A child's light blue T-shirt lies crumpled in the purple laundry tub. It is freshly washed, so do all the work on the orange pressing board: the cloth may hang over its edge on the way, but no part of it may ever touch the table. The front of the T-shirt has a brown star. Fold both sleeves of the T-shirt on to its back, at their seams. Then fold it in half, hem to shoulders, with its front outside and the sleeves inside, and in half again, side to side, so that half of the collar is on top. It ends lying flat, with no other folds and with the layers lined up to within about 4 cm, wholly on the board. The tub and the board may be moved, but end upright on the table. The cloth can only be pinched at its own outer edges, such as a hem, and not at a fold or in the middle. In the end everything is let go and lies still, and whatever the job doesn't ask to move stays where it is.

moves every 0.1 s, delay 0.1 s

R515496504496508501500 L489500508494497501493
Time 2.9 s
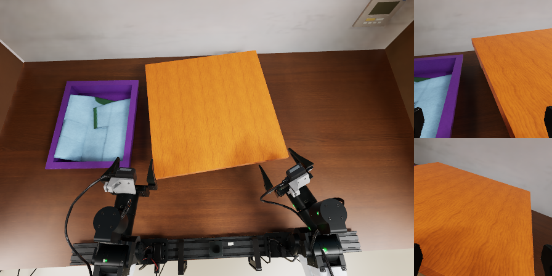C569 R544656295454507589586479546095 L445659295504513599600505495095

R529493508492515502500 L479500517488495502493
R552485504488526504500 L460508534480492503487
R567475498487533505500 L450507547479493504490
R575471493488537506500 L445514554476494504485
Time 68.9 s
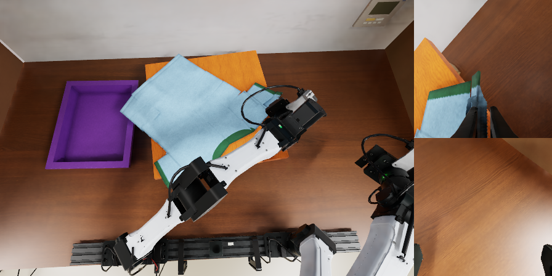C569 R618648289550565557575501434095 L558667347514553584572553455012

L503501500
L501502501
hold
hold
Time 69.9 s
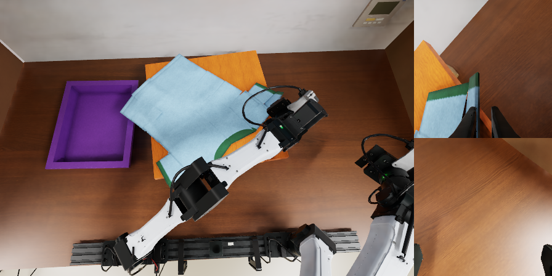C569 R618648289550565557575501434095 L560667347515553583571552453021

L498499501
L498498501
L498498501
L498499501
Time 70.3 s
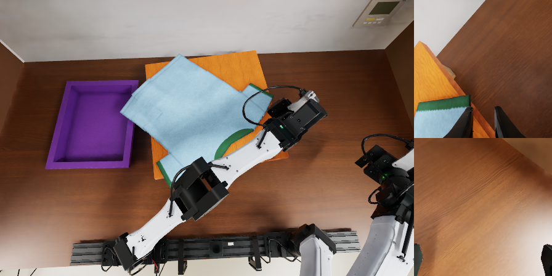C569 R618648289550565557575501434095 L560667347516554583571552453018

R488502513497492500495 L498500501500499500515
R475504526494484499495 L498500501501500500515
R460506542491473497490 L496488489500500500508
R452503551489467495492 L493478476
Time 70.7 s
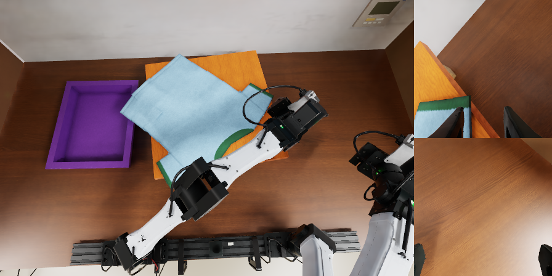C569 R610651296539569561585499447087 L560667347516554583571552453033

R449500556489464493489 L474473463495495497500
R448499557490463492492 L460460454492489491500
R448500557491462491488 L446454455490482484500
R447501558492461491492 L438458458489477480500
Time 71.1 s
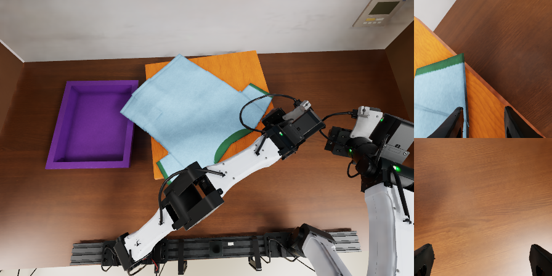C569 R592653315516576563599491486072 L549665333509564576572549451033

R445501559493459492489 L432473459486474480500
R442502559494458493492 L430486459483472480500
R440502559495457494488 L429492460482469479500
R438502559496456494491 L427494462482466479500
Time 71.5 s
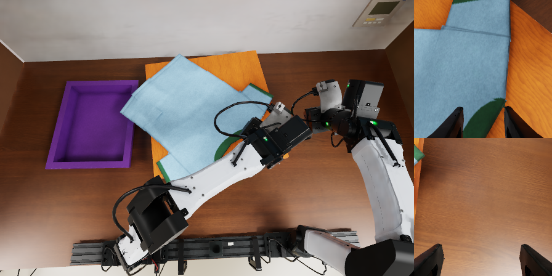C569 R575656335496581558595485528057 L527660318498577564587532464033

R438502559497455495489 L427493461483463479500
R437503559498454495492 L428494459483462481500
R439503556500455496490 L429496458484460482500
R441503552501457497493 L429498458484459484500
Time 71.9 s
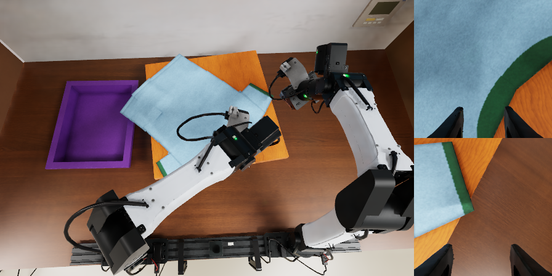C569 R557659354477586545572484567043 L503659305488588545598517494033

R453501540502465499494 L429499457484457486500
R463500530503473500500 L430500456484457487500
R477498516503483501500 L435501457486458489500
R485498508503489501500 L440502458487460491500
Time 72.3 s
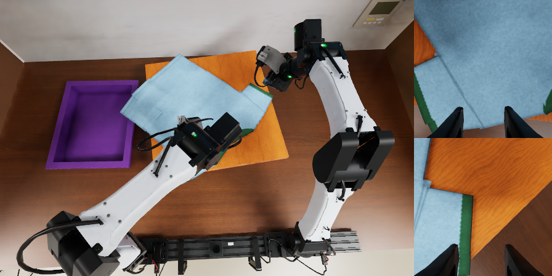C569 R546660365467587537551483585037 L479658293481596522594511534033

R489499502501493502500 L455503466490468494500
R490500501500495502500 L466503473492475495500
R491501501500496502500 L481503482495485497500
R491503501500497502500 L489503487498491498500
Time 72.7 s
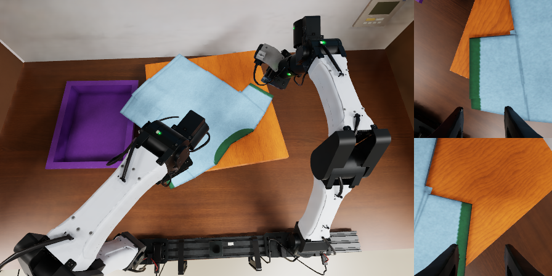C569 R545659366465586537548482586037 L468658286481598507581511557033

R493503501499497501500 L494503490499495498500
R495502501 L493502491499496499500
R497501501 L494501492499497499500
L493501492
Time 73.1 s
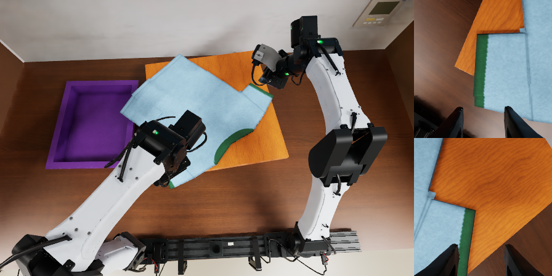C569 R544660366464586536546483587037 L467658285482598506580511559033

L495501494
L496501496
L498501498
hold
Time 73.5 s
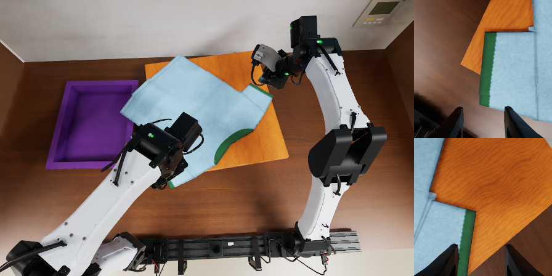C569 R543660366463586536545483587037 L466658283482598506579511560033

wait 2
R505507495499504503500 L496502500503504502500
R508514490498507507500 L492505501505509503500
R510523484496510510500 L489511504507512504500
R510517482497512511500 L488517509508515505500
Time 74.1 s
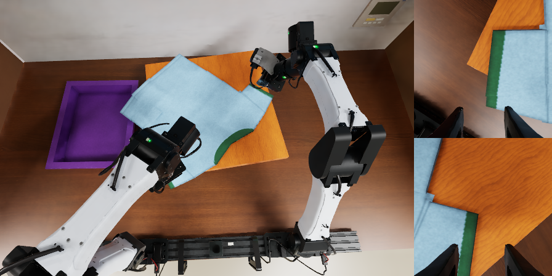C569 R543668365461585534548487587037 L464661282482598509581509558033

R507508489499510509500 L487525511505512506500
R502505495500508506500 L488529511502509506500
R498509498501505504500 L491528510501507505500
R498516498500504503500 L494527509501506504500
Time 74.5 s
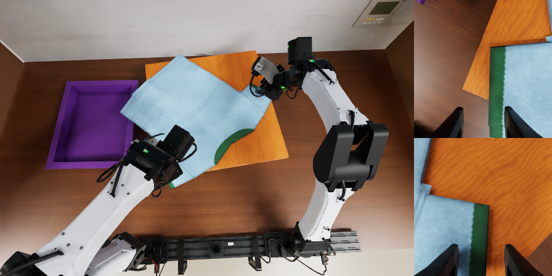C569 R543673365458582538554489583037 L461670284481597514585509552033

R500523495498503502500 L496521507500505504500
R502530492496503501500 L496516504499504504500
R503529490495503500500 L497512503499503504500
R504529489493503499500 L497512500497503503500
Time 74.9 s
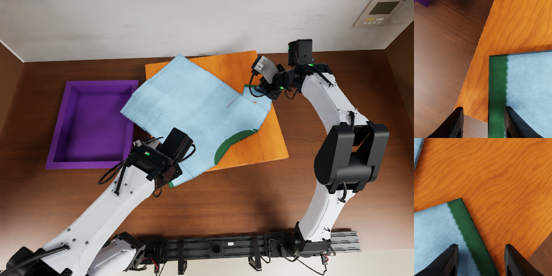C569 R542673367456579542555487582037 L461673286481597518586507551033

R504529489492503498463 L497512498497503503466
R504529489492503498463 L498512498496503503466
R505528489493503498487 L497512496495503504488
R506527490493503497488 L497511497496502503489
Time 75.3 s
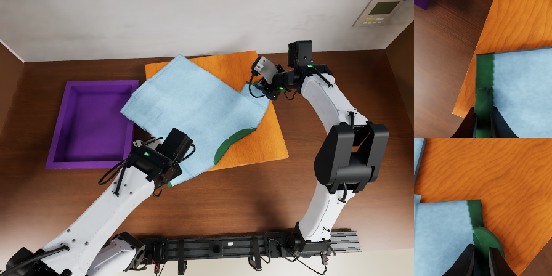C569 R542673367455578543555487583013 L461673287481596519586506551012

R505527488492503498488 L497511497496502503489
R505526487492503498490 L498511497496503503490
R505527487492503498490 L498511497496503503490
R505527487492503498490 L498511497495503503490
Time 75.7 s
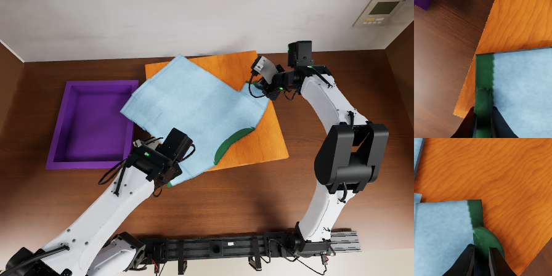C569 R542673367455578543555486582013 L461673287481596519586507551011

R506527487491503497490 L498511497495503503490
R506526487491503497490 L498511497496502503490
R506526488492503497490 L498511497496502503490
R505526488492503497490 L498511497496502503490
R506526488492503497490 L498511497496502503490
R506526487492503497490 L498511497495502503490
R504519491492503497514 L498511497496502503490
R503511494491503497509 L498511497496502503490
R502505497492503498521 L498511497496502503490
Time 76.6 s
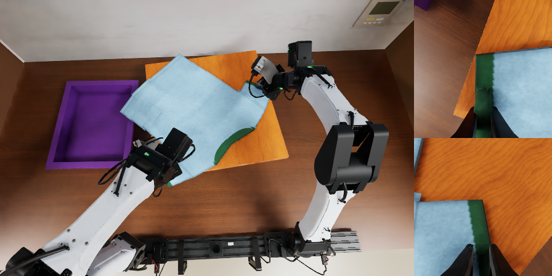C569 R543673367456579542556487582022 L461673287481596519586507551011

R499500501494502499514 L498511497495502503490
R498491501496501499508 L498511497495502503490
R498482501 L499511497496502503490
R499475503 L499511497496502503490
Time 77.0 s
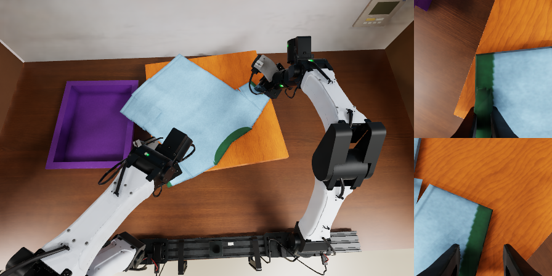C569 R542673365457583535556494582035 L461673287481596519586507551011

R500470506503501500500 L498511497496502503490
R501476506504501500500 L498511497495502503490
R502484505503501500500 L499511497495502503490
R501489503 L499511497496502503490
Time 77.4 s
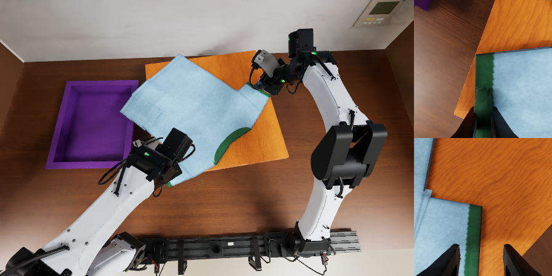C569 R542668366457583536556493583035 L461673287481596519586507551011

R501489504503501500500 L499511497496502503490
R501490504503501500500 L498511497495502503490
R501490504 L499511497495502503490
R501491504 L499511497496502503490
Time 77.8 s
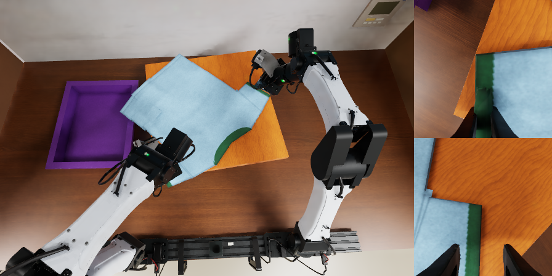C569 R542667366457583536556493582035 L461673287481596519586507551011

R501492503 L499511497496502503490
R501494502 L498511497495502503490
R501494502 L499511497495502503490
R501494501 L499511497496502503490
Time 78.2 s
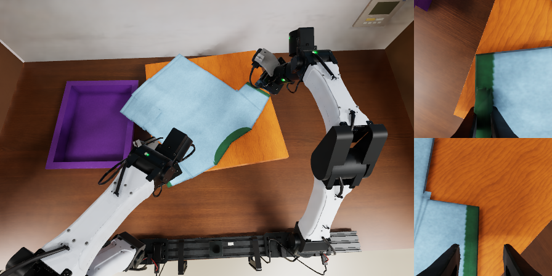C569 R542666367458583537557492582035 L461673287481596519586507551011

R501495501 L499511497496502503490
R501495500 L498511497495502503490
R501495500 L498511497495502503490
R501496500 L499511497496502503490
R501496500 L499511497496502503490
R501496500 L498511497495502503490
R501496500 L499511497495502503490
R501496500 L499511497496502503490
R501496500 L499511497496502503490
R501497500 L499511497495502503490
L498511497495502503490
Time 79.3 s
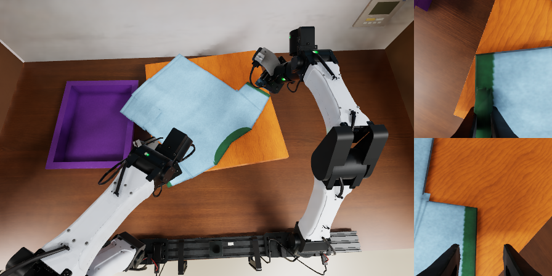C569 R542665367458582538557492582035 L461673287481596519586507551011

L499511497496502503490
L499511497496502503490
L499511497495502503490
R496507498 L498511497495502503490
R493513496 L499511497496502503490
R493522492 L499511497496502503490
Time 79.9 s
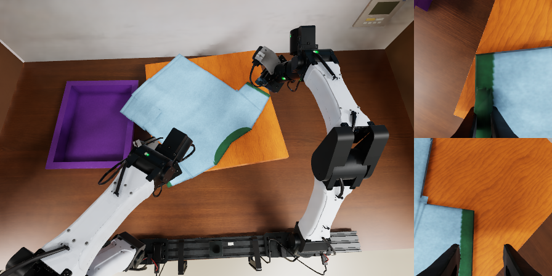C569 R542664368457581540557489582035 L461673287481596519586507551011

R492531488495500499500 L499511497495502503490
R492534488493500499500 L499511497495502503490
R494532489494500499500 L499511497496502503490
R496528491495500500500 L499511497496502503490
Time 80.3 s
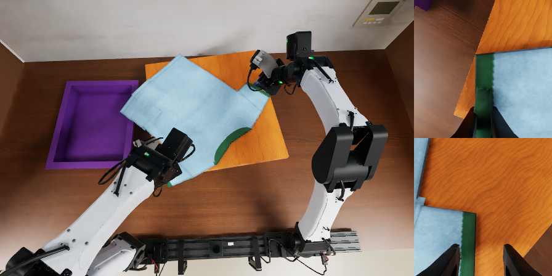C569 R541669368458580542557487581035 L461673287481596519586507551011

R497527490494500500500 L499511497495502503490
R497522490494500500500 L499511497495502503490
R497520491494500500500 L499511497496502503490
R497519491494500500464 L499511497496502503490
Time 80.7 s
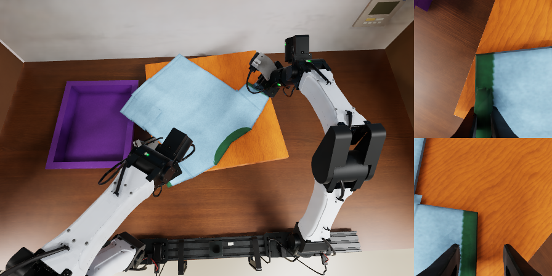C569 R541671368458581542557488581035 L461673287481596519586507551011

R497519491494500500464 L499511497495502503490
R497519491495500500489 L499511497495502503490
R497519491495500500492 L499511497496502503490
R497516492495500500492 L499511497496502503490
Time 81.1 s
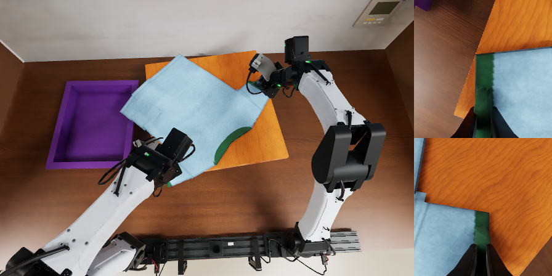C569 R541673366458581540557489581009 L461673287481596519586507551011

R497510496497500500492 L499511497495502503490
R498509497 L499511497495502503490
R499509497 L499511497496502503490
R500509497 L499511497496502503490
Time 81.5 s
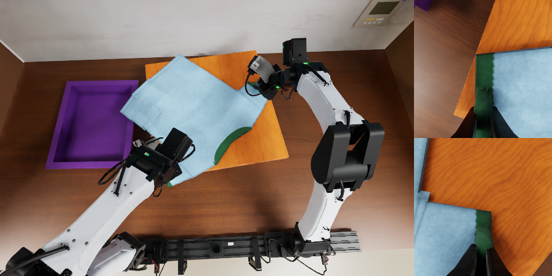C569 R540673366458581540557490581009 L461673287481596519586507551011

R500508497 L499511497495502503490
R500508497 L499511497495502503490
R500508497 L499511497495502503490
R500508497 L499511497496502503490
R500508497 L499511497496502503490
R500505498498500499514 L499511497495502503490
R500503498498500499513 L499511497495502503490
R500501499498500499525 L499511497496502503490
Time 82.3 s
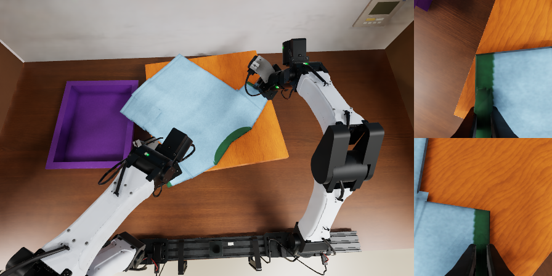C569 R540673367459581541558489581020 L461673287481596519586507551011

R498499499497499500516 L499511497496502503490
R498492498497499501508 L499511497495502503490
R498484501 L499511497495502503490
R497477505 L499511497496502503490
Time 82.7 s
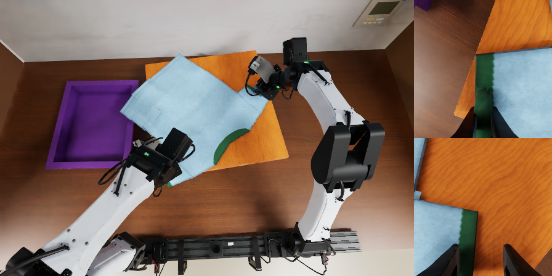C569 R541673363459584536558493581035 L461673287481596519586507551011

R497472509504499501500 L499511497496502503490
R497475512505499501500 L499511497495502503490
R497481511505499501500 L499511497495502503490
R498485511505499501500 L499511497496502503490
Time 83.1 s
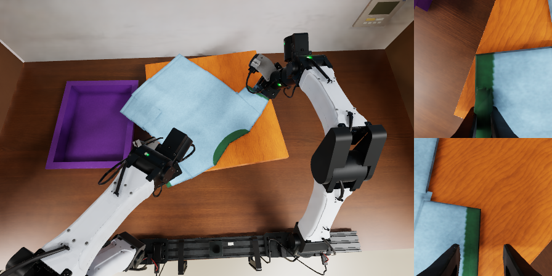C569 R540669363459584535558494582035 L461673287481596519586507551011

R498487510504499501500 L499511497496502503490
R498487510504499501500 L499511497495502503490
R498487510504499501500 L499511497495502503490
R498490508504499501500 L499511497496502503490
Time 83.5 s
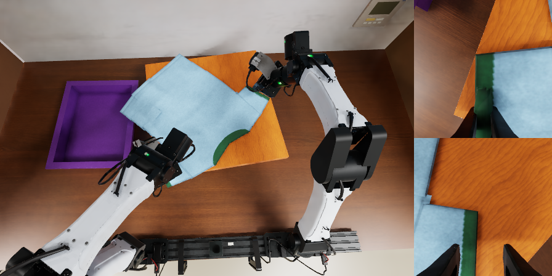C569 R540667365459583537558492581035 L461673287481596519586507551011

R498496504 L499511497496502503490
R498499502 L499511497495502503490
R498499502 L499511497495502503490
R499498502 L499511497496502503490
R499498502 L499511497496502503490
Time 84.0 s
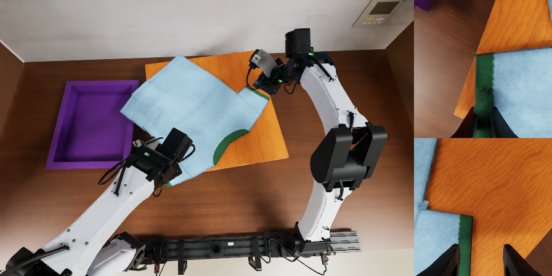C569 R540666366459583538557492581035 L461673287481596519586507551011

R499498501 L499511497495502503490
L499511497495502503490
L499511497496502503490
L499511497496502503490
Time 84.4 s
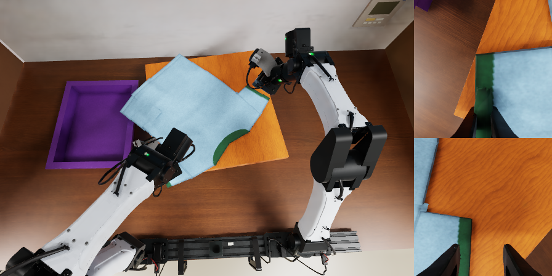C569 R540666366458582538557491582035 L461673287481596519586507551011

R501504494 L499511497495502503490
R501508488 L499511497495502503490
R502516478 L499511497495502503490
R502514472 L499511497496502503490
R502506479 L499511497496502503490
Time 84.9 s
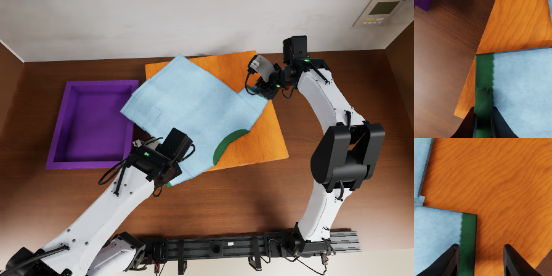C569 R540672364458583538557492582035 L461673287481596519586507551011

R502508483 L499511497495502503490
R501514487 L499511497495502503490
R502520487497500500500 L499511497496502503490
R502522486495500499500 L499511497496502502490
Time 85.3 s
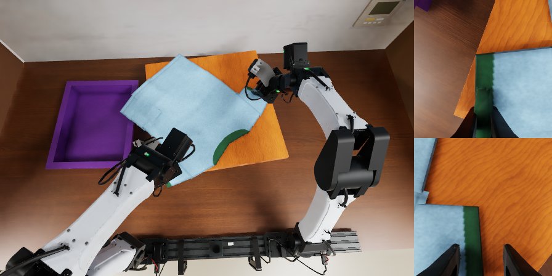C569 R540673363457580542557488581035 L461673287481596519586507551011

R503525484494501499500 L499511497495502503490
R503525484493501498500 L499511497495502503490
R504525483492501498500 L499511497495502503490
R504524483492501498465 L499511497496502503490
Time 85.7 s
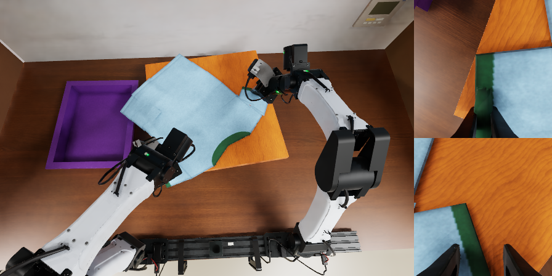C569 R539673364456579543557487581035 L461673287481596519586507551011

R504525483492501498465 L499511497496502502490
R506525484492502497487 L499511497495502503490
R505523485492501497489 L499511497495502503490
R505523486492501497489 L499511497496502502490
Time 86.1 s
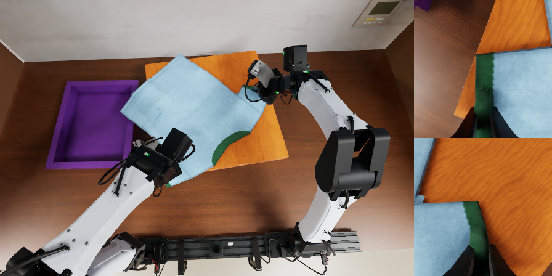C569 R539673363455578543556487582012 L461673287481596519586507551011

R505522486493501497489 L499511497496502502490
R505522487493502497490 L499511497495502503490
R505522487493502497490 L499511497495502503490
R505522486492502497490 L499511497496502503490
R505522486492502497490 L499511497495502502490
R505522487493502497490 L499511497495502503490
R505522487493502497490 L499511497495502503490
R505522486492502497490 L499511497495502503490
R505522486492502497490 L499511497496502502490
R505522487493502497490 L499511497496502502490
R505522487493502497509 L499501497493498501509
R505522486492502497500 L500491498490494500500
R505522486492502497500 L503476503489489497500
R505522487493502497500 L511462513493485492500
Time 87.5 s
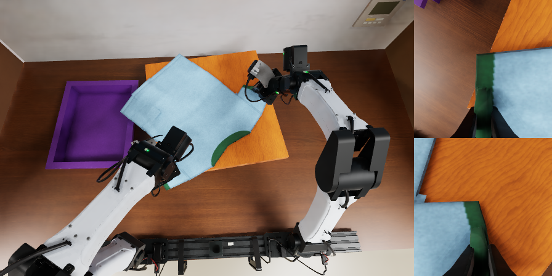C569 R539673363455579543556487582012 L458671284478597506583515554012

R505522487493502497500 L518455523499484486500
R505522486492502497500 L522455527503484482500
R505522486492502497500 L529466533505484482500
R505522487493502497500 L534474537506483484500
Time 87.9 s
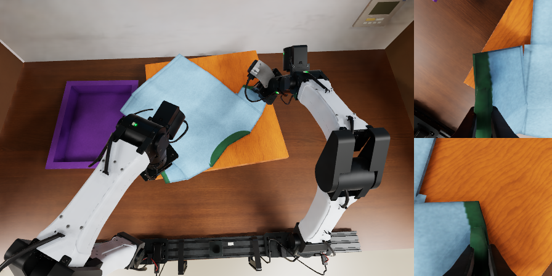C569 R539673363455579543556487582012 L463656291491600505573503568012

R505522487493502497500 L537490539502484491500
R505522486492502497500 L538501540499484497500
R505511488495499492500 L535514537499485502500
R504499492498497487500 L532521532501486504500
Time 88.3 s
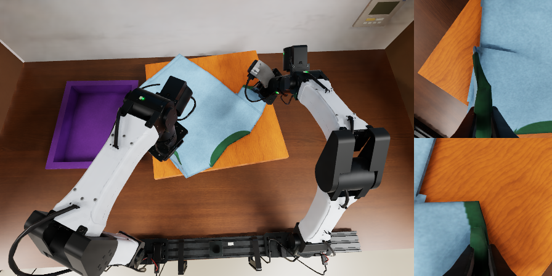C569 R539673363455579543556487582012 L473656302496600503561500579012

R502482494502495481500 L523518525504489504500
R501465500507495476500 L517514522507491503500
R496452498510499477500 L512511516505495502514
R492441496512504479500 L509511511502497502507
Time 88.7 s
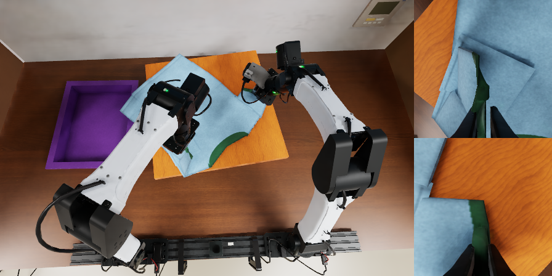C569 R537670360469587538548480585012 L478659307493600506553498585018

R487444484511509483500 L507510507501500502515
R484444478513514486500 L506506507502501502512
R482458472513518491500 L507488505504501501507
R483478465510521494500 L508472503507502499500
